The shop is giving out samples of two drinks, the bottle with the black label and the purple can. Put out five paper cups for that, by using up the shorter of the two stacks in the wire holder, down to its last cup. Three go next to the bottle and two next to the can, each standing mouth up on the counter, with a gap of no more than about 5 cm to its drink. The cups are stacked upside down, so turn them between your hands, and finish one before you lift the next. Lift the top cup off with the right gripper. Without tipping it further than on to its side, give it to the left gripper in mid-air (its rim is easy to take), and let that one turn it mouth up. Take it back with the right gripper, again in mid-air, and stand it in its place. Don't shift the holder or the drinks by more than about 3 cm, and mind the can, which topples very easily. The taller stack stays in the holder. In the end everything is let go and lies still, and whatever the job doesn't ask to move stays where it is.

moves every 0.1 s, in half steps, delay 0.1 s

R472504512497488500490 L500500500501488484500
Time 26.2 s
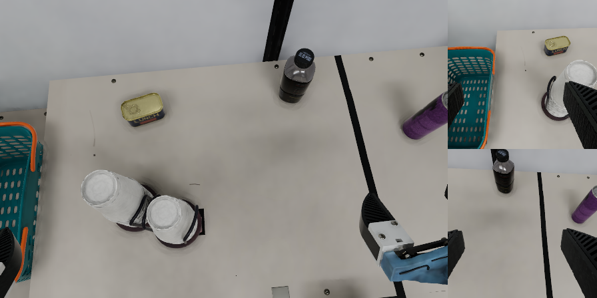C571 R556602275492564576599494515096 L417600256494559581599495511096

R445506525494478500490 L500500500503474467500
R436508533494474500494 L500500500503468459500
R432506537496474499500 L503500500504464452500
R425502539499472499500 L503500500504464452500
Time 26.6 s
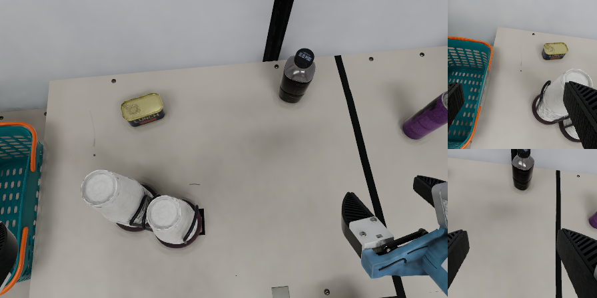C571 R547605277482568572596496527087 L417600256493559581595480523096

R424500536500472500500 L503500500503466453500
R422502530500472500500 L503500500503466453500
R417504526500472500500 L503500500504464452500
R410504522499470499500 L503500500503464450500
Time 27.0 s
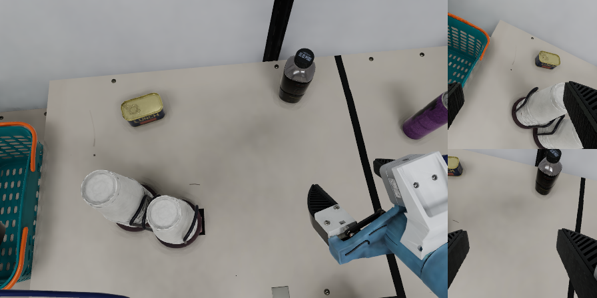C571 R534607281472570566591496542087 L418600257492559581582457539096

R408506515497470500500 L503500500503464450500
R407506508497470500500 L503500500504464452500
R407510505499470499500 L506500500504466452500
R407510497500470500500 L506500500503464450500
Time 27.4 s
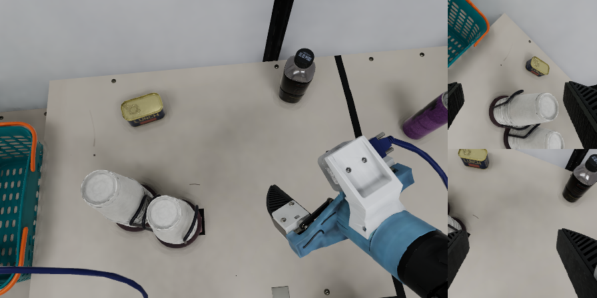C571 R519611282463573557582497557087 L418599257491559580559438552096

R408510492500472500500 L506500500504464452500
R408510490500472500500 L503500500504464452500
R409512485500472500500 L500500500503464453500
R412514480500474500500 L500500500503464453500
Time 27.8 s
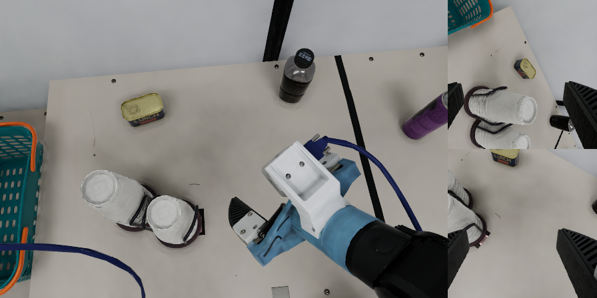C571 R504615279455575549572498569087 L418599257491560580528425559096

R413516475500474500500 L501500499503466453500
R414518471500474500500 L503500500504464452500
R417518468500476500500 L504500498504466452500
R423518468500478500500 L504502498505468455500
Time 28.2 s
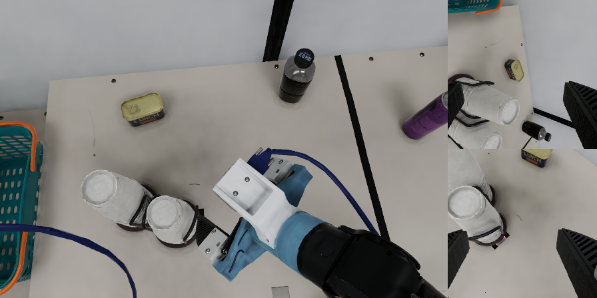C571 R491619274450577540560498580087 L418598258490560579497420560096

R443510479501484501500 L504502498502476466500
R453508486501488501500 L504502498502480472500
R457506487501490501500 L504502498501482476500
R459506485501490501500 L503502500502484477500
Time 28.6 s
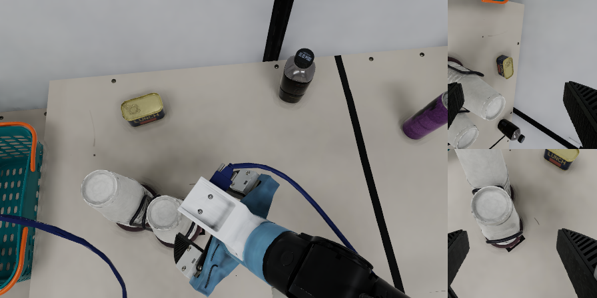C571 R482623268447578534553499585087 L418598258491561579473422557096

R463504487501490501500 L501502499501486482500
R470500491503492503500 L500502500501488484500
R474498495503494503500 L500502500501490487500
R476498494502494504500 L500502500501492490500
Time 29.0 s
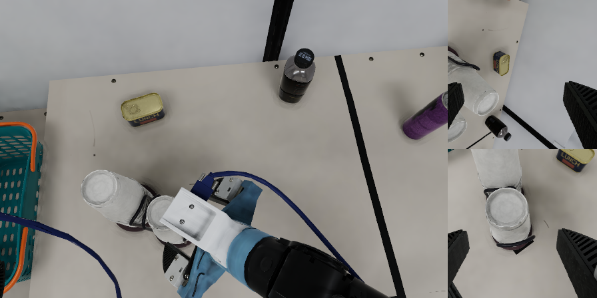C571 R478625266446579531548499588087 L418598258491561579461425554096

R477498495 L500502500500492492500
R476498494501494501500 L500502500500494492500
R476500494501494501500 L500500500500492492500
R482498496 L500500500500496494500
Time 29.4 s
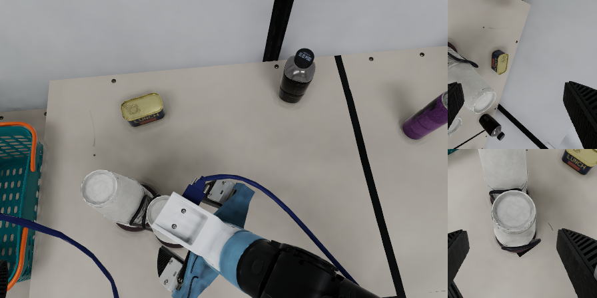C571 R475626264446579529546499589086 L418598258491561578455427552096

R487494499
R490492502
R490492502
R490492502
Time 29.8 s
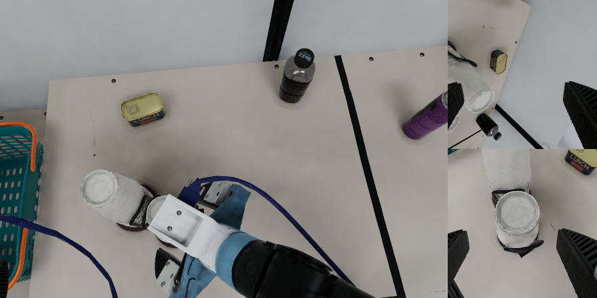C571 R474627264446579529546499589086 L417598258491561578452428551096

R490492502
R492492503
R492492503
R493494502
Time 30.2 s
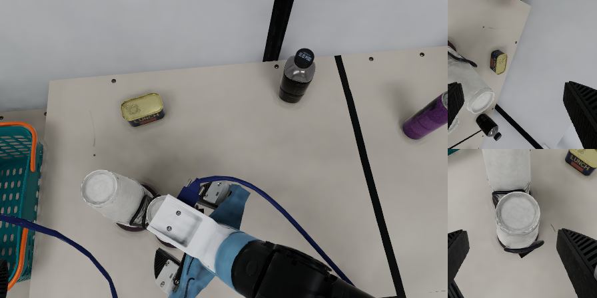C571 R474626264445579529546499589086 L417598258491561578453428551096

R493494502
R493496502
R496496502
R496496502
R496496502
R496496502
R496496502
R496496502
R496496502
R496496502
R496496502
R496496502
R497496500
hold
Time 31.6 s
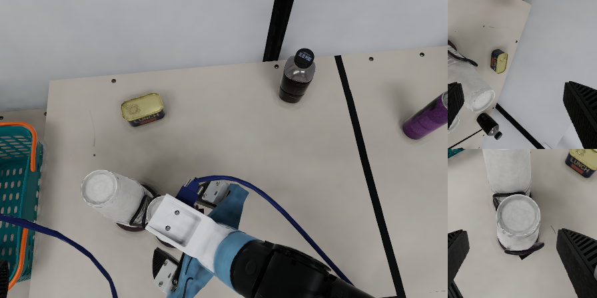C571 R474626264445578529545499589086 L418598258491561578453428551096

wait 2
R483522512
R468546522
R455564529
R465562525
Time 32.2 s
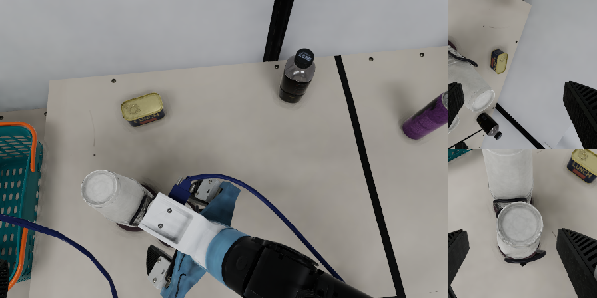C571 R470629265443577529544499590086 L418598258491561578453428551096

R475554523
R481544523499504499500
R485536519
R490532516
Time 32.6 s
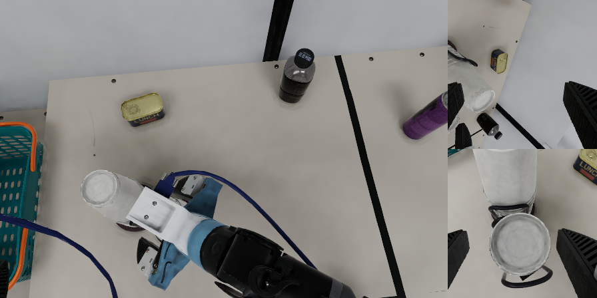C571 R464637269444577529544499590086 L418598258491561578453428551096

R499522510499504499468 L519500524500508492500
R504514507499504499468 L538500547498516482500
R507510504499504499480 L551498562498520476500
R509480505499504499492 L555494567499522475500
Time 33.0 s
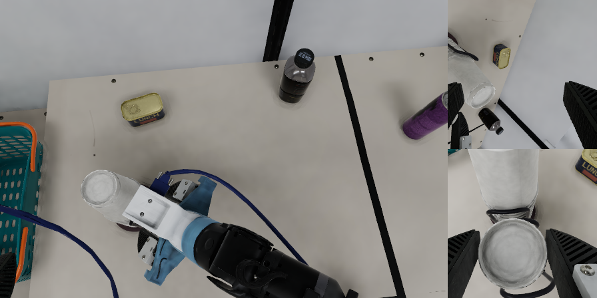C571 R462639269443577529544499590063 L421599262498564577451432555096

R509450505499504499492 L554490565502520474500
R509424505499504499492 L554488565504520476500
R509438503 L539486549504514482500
R510438501 L537486549504512482500
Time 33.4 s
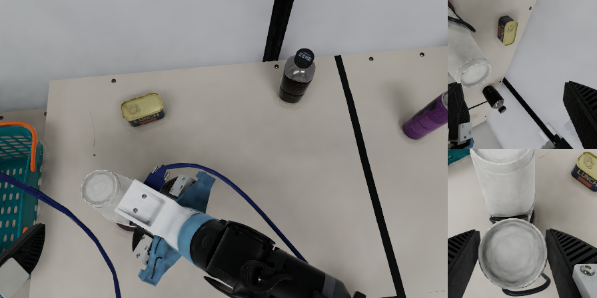C571 R462631270444577529544499590063 L429599272516564575449441562096

R510430501 L542486551504514479500
R509416503 L550486561504516473500
R509436503 L541488547504514479500
R524448512497510503490 L542486551505514477500
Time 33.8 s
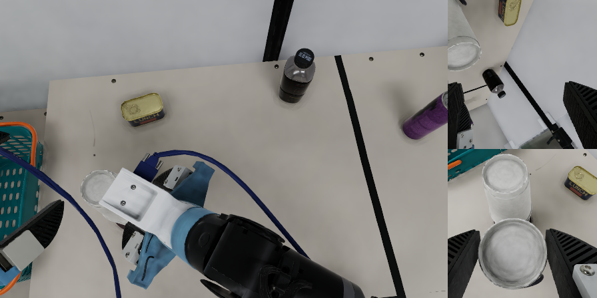C571 R462618270443576530545499589063 L435599280529563572446448566096

R540454524494518506490 L547486558504514473500
R547452531493522510490 L548482562505514472500
R563460541495526514490 L548484562504512470500
R572472546495526517490 L547486561504512470500
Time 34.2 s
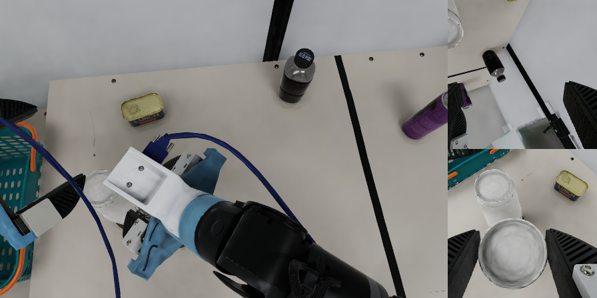C571 R466611275443575533551501586062 L441598290543558569445456571096

R578488552493526519490 L548486562504512470500
R559498540495520514490 L536486546505508477500
R556498540496518513490 L536486546504508476500
R562496542498520514490 L538488550504508473500
